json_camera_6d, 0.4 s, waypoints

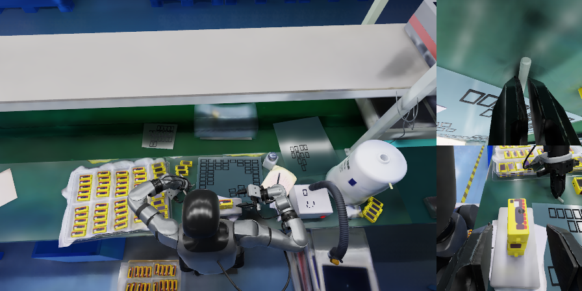R 84 232 1032, -93 23 29, -6 -86 51, 46. L -143 206 1218, 31 27 91, -58 -71 40, 7. Camera 1176, 0 -49 -87
{"right": {"position": [0.084, 0.232, 1.032], "rotation": [-0.372, -0.453, -0.810, -0.056, -0.860, 0.507], "gripper": 0.046}, "left": {"position": [-0.143, 0.206, 1.218], "rotation": [-0.754, 0.654, 0.062, -0.581, -0.709, 0.400], "gripper": 0.007}}

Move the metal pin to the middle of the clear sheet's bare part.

{"right": {"position": [0.084, 0.232, 1.032], "rotation": [-0.371, -0.453, -0.810, -0.057, -0.860, 0.507], "gripper": 0.046}, "left": {"position": [-0.141, 0.201, 1.209], "rotation": [-0.757, 0.651, 0.056, -0.581, -0.710, 0.398], "gripper": 0.000}}
